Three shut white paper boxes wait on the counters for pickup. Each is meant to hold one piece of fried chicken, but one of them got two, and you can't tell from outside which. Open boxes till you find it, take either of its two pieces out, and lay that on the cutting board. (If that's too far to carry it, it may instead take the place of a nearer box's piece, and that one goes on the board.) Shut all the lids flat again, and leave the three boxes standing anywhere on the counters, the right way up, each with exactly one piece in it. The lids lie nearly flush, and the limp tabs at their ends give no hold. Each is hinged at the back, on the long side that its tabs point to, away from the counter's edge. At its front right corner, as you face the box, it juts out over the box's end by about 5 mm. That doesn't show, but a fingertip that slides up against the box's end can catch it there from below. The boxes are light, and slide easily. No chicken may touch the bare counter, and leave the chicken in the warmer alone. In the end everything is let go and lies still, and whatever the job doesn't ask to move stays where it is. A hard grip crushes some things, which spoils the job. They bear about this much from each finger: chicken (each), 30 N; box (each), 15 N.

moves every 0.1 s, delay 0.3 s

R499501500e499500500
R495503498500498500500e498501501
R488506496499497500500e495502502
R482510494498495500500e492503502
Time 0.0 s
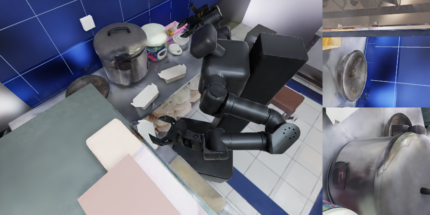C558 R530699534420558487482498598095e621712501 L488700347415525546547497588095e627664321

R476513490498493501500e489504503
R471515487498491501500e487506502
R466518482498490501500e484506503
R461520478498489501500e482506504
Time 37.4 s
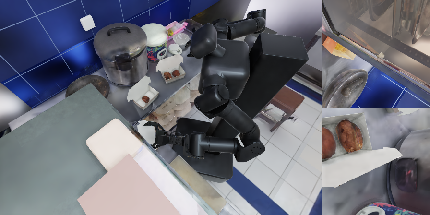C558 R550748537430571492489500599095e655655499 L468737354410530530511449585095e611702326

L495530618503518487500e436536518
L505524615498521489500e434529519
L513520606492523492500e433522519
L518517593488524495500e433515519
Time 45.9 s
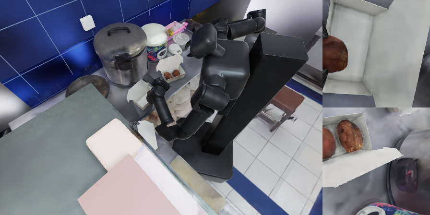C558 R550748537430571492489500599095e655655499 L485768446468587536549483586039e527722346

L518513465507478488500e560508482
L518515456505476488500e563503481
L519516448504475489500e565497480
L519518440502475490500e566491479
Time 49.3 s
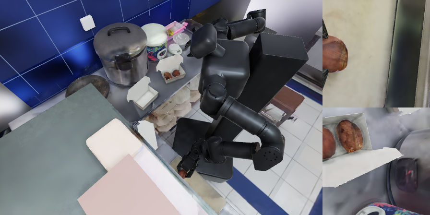C558 R550748537430571492489500599095e655655499 L535781301470588463422500562039e617666307

L500518499
L500519501
L499514501
L500511501
L500511500
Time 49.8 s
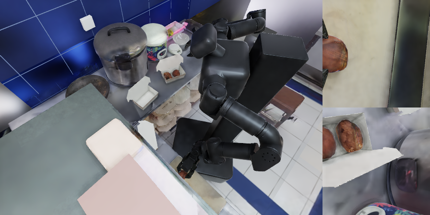C558 R550748537430571492489500599095e655655499 L536785301471588462422501562039e616669307

L500507501500500501540
L499503500500500501540
L500501500500500500540
L500501500500500500531
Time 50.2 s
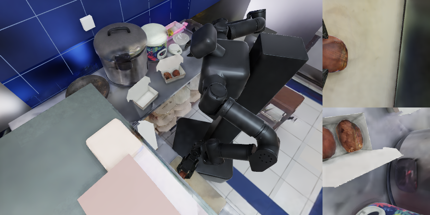C558 R550748537430571492489500599095e655655499 L536790301470588462422500562042e615673307

L500500500500499500519
L501500500500499500511
hold
hold
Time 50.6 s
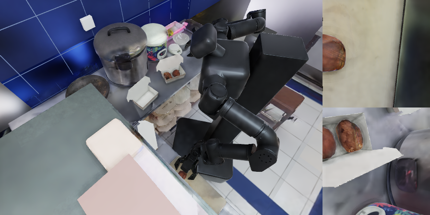C558 R550748537430571492489500599095e655655499 L535790301470588462422500562088e616673308

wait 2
L500492501
L500484500
L500479499
L501479499
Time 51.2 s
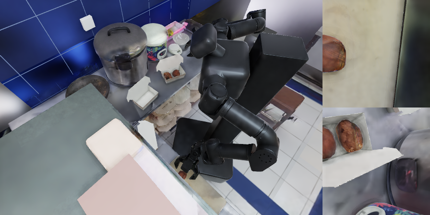C558 R550748537430571492489500599095e655655499 L535790301470588462422500562095e616673308

L501478499
L501478499
L501476499
L501475499
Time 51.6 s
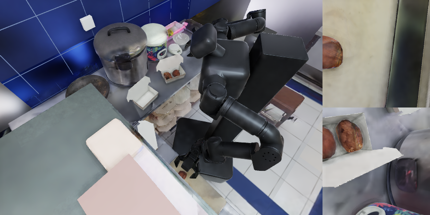C558 R550748537430571492489500599095e655655499 L535783301470588462421500562095e617668307

L501485499
L501495499
hold
hold
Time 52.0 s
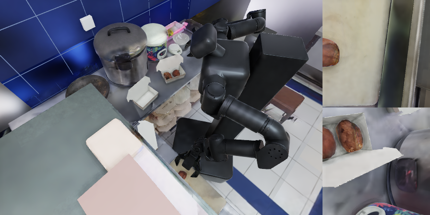C558 R550748537430571492489500599095e655655500 L535773301470588462421499562095e618660307

R499503498500499499500e499500503
R498510491500494496500e495500511
R498519482500487491500e488500522
R498527475501480487500e481500533
R499533471503475484500e473500541
R502536471504472482500e465500546
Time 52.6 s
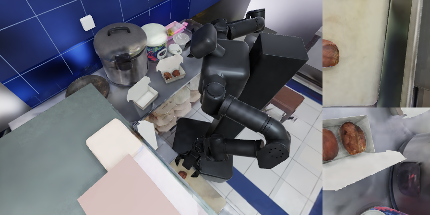C558 R550750535433574489483500599095e653655503 L535773301470588462421500562095e618659307

R504536473505469480500e457501549
R504534479507467480500e449503549
R501530486510466481500e442504546
R498526493512467482500e437505541
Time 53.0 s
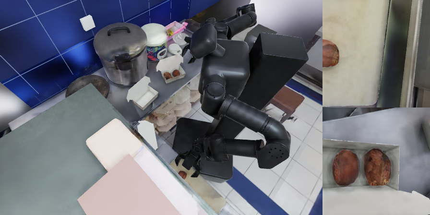C558 R552764526460588474451503587095e642655517 L535773301470588462421500562095e618659307

R491520497513468484500e434507534
R484516499514470487500e433508527
R477511499513473490500e435508520
R473508496512476493500e439509513
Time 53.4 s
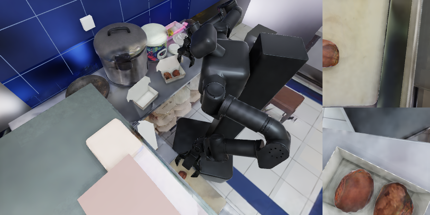C558 R553776523497598480420509559095e620656534 L535773301470588462421500562095e618659307

R472505496511479496500e447509507
R477504492509483497500e456508503
R478501493507488499500e465505501
R481499495504492500500e477503500
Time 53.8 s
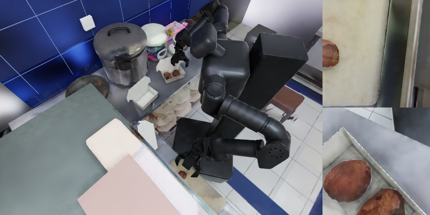C558 R544779525513599502405512530095e597659541 L535773301470588462421500562095e618659307

R493500496501496500500e490501500
R498500498
hold
R498499499
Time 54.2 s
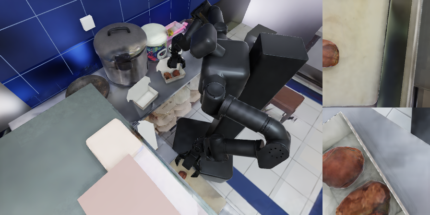C558 R538780523514598512402512517095e585661542 L535773301470588462421500562095e618659307

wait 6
R499506500500504500494
R499511501500509500494
R498514503500507499488
R499515503500503499490
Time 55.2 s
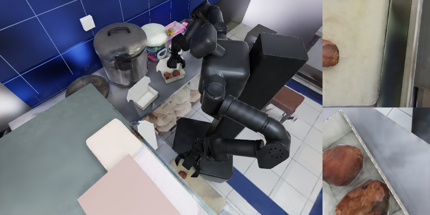C558 R537780523514598512402512517095e584661542 L535773301470588462421500562095e618659307

R500510502501501500493
R501510501
R501512501
R501510501
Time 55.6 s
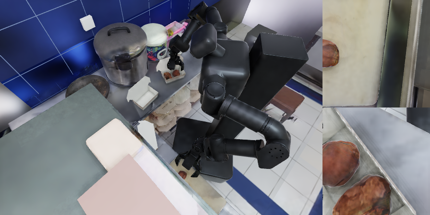C558 R537785523515598511404512524084e579663541 L535773301470588462421500562095e618659307

R501510501
R500512501
R501512502
R502511501
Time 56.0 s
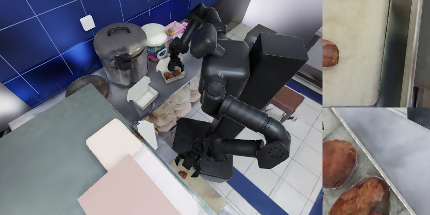C558 R537789523515598511404512525082e577664541 L535773301470588462421500562095e618659307

R501511501
R501511501
R500506502500500500494
R500502501500500500494
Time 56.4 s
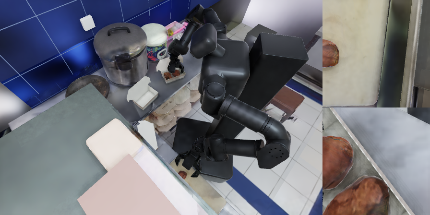C558 R538794524515598511404512525082e575666540 L535773301470588462421500562095e618659307

R500500501500501500491
R500500501500501500494
hold
R500500502
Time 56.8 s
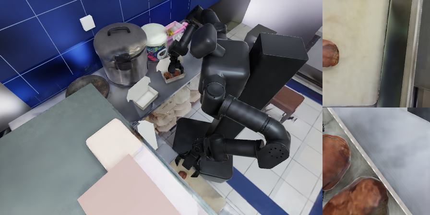C558 R538796523515598511404512525077e574667540 L535773301470588462421500562095e618659307

hold
hold
hold
R500499501500500500494
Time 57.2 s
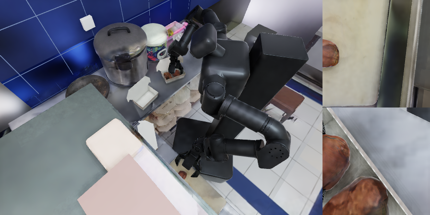C558 R538796523515598511404512525073e574667540 L535773301470588462421500562095e618659307

R499497500500500500494
R499496500500500500488
R498496499500499500488
R499497499500500500488
R500499499500500500488
R501500499500500500488
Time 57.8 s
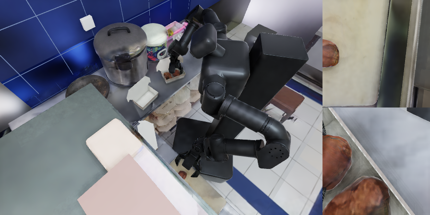C558 R538795524515598511404512525064e574667540 L535773301470588462421500562095e618659307

R500500499500500500488
R500500499500500500488
R500500499500500500488
R501500499499500500494
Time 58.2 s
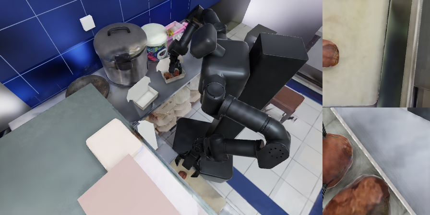C558 R537794524515598511404512525055e575666540 L535773301470588462421500562095e618659307

R500500499499500500494
R500494499500500500494
R499488499500500500504
R498490500
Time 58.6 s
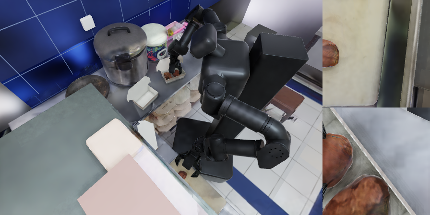C558 R537794524515598511404512525054e575666540 L535773301470588462421500562095e618659307

R497490501
R499487501
R498489500
R498489500
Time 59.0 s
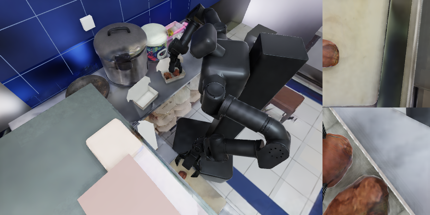C558 R538791523515598510404512525054e576665541 L535773301470588462421500562095e618659307

R499487499
R498488499
R498488499
R498486499
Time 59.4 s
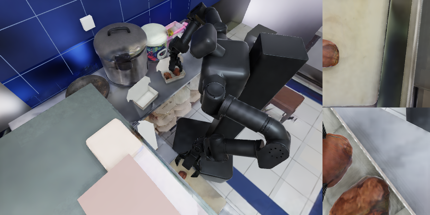C558 R537787523516598510404513525054e578663541 L535773301470588462421500562095e618659307

R498484498
R498488499
R499489499
R499487499
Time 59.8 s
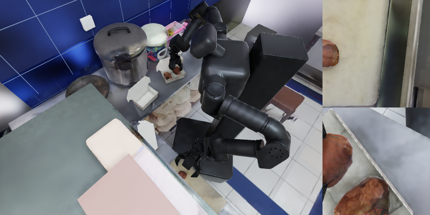C558 R537782522516598510404513525054e581662542 L535773301470588462421500562095e618659307

R498485498
R498488498
R498494500
R499498501
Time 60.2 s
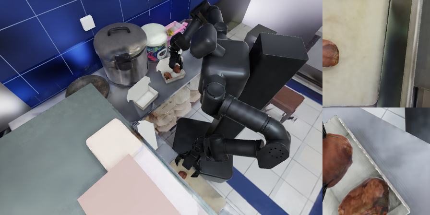C558 R537777521516598510404513525054e583661542 L535773301470588462421500562095e618659307

hold
hold
hold
hold
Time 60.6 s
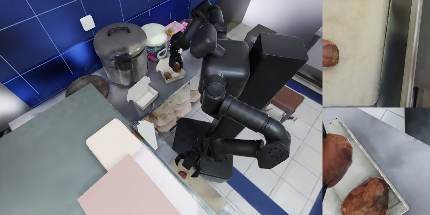C558 R537774521515598510404512525054e584660542 L535773301470588462421500562095e618659307

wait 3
R497497495500497500500
R494495491500495500500
R491494488500494500500
R491494488500494500500
R491494488500494500500
R491494488500494500500
R494496492500496500500
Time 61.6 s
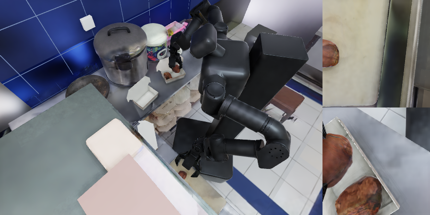C558 R535772518515598511403512519054e582660542 L535773301470588462421500562095e618659307

R494496492500495500500
R493495490500494500500
R490494487500493501500
R490494488500493501500
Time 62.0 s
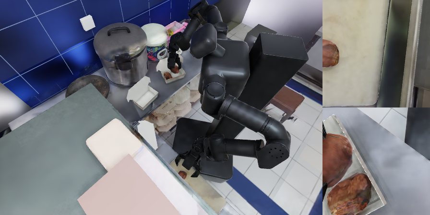C558 R532770514514598512402513513054e579660542 L535773301470588462421500562095e618659307

R491495488500494500500
R493496491500495500500
R492497490500495500500
R491497489500494500500
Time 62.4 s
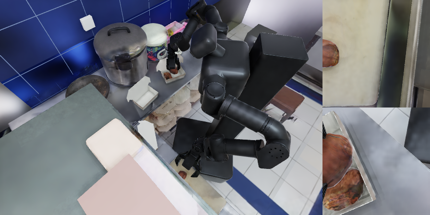C558 R529768510513598513401512504054e576659541 L535773301470588462421500562095e618659307

R490497487500493500500
R489496487500492500500
R489496487500492500500
R491497490500494501500
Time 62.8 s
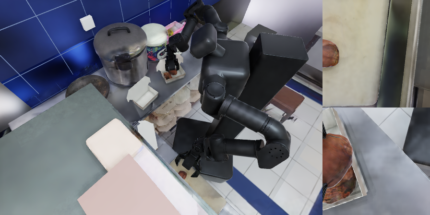C558 R527767506512598514401513497054e571659541 L535773301470588462421500562095e618659307

R492499491500494501500
R491499489500493500500
R489499488500493500500
R488499489500493500500
